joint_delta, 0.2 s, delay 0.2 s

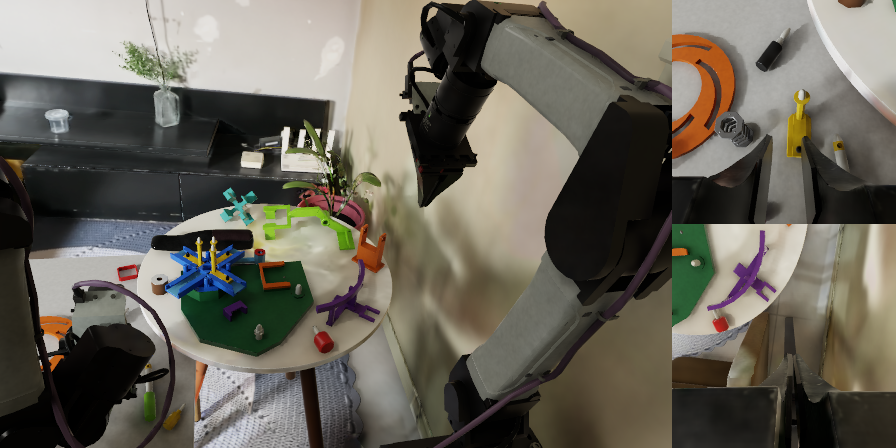R joints 2 78 85 -72 1 1, 270 -302 238, 42 0 -91, 1 -100 0, 1. L joints -63 110 13 56 -57 -33, 238 139 -15, 94 2 -35, 1 -100 -4, 24. Camera -269 -20 560, 80 -24 -55, -21 -97 11

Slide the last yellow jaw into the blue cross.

R500500500500500500501 L537546518586546548501
